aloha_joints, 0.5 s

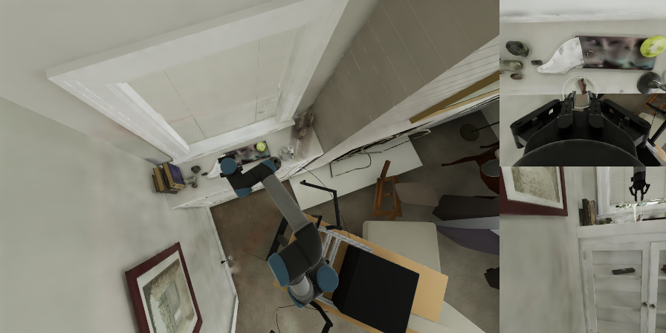R joints -216 -53 70 -109 -90 13, 678 -325 156, 2 -3 -100, -75 -67 0, 27. Camera 513 -188 1393, 7 -17 -98, -92 -38 0
[-3.766, -0.924, 1.217, -1.901, -1.578, 0.219, 0.31]

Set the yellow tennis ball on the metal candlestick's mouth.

[-3.928, -0.970, 1.338, -2.138, -1.615, 0.195, 0.94]
